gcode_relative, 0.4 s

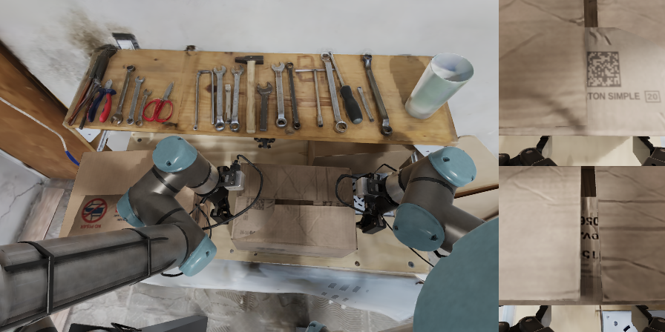R 417 -301 132, 0 30 -95, 100 -1 0, 88. L 414 35 131, 0 -30 -95, -100 0 0, 88. Camera 171 -66 886, 43 8 -90, 8 -100 -5

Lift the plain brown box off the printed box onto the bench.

T1 G91 G1 X0.4 Y0.1 Z0.1
T2 G91 G1 X-2.5 Y15.6 Z16.9 A-0.2 B0.0 C0.1 S87.4
